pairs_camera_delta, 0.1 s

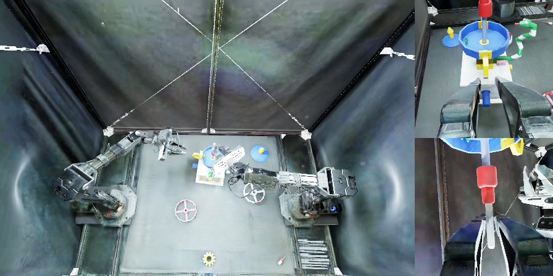R 33 45 997, -52 -40 75, -81 50 -30, 9. L -108 57 1077, 90 30 31, -12 87 -48, 17. Camera 1236, 3 -46 -89

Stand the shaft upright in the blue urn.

R: position x=+0 y=+7 z=+15 rotation rx=+0.0 ry=+0.3 rz=-0.1 grip=-9 | L: position x=+0 y=+0 z=+0 grip=-1
